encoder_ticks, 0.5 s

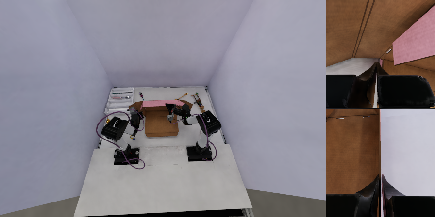R joints 25 101 35 64 -43 -86, 367 -37 184, 38 93 -2, 8 -1 100, 3. L joints -22 97 16 67 -20 -29, 364 207 73, 98 -1 -22, 8 -91 40, 0. Camera -167 16 957, 54 -3 -84, -3 -100 1
2327,3197,2444,2780,1557,1065,3,1794,3150,2228,2814,1819,1716,0

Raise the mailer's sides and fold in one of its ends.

2327,3197,2444,2780,1557,1065,0,1908,2966,2144,2706,1963,1798,15
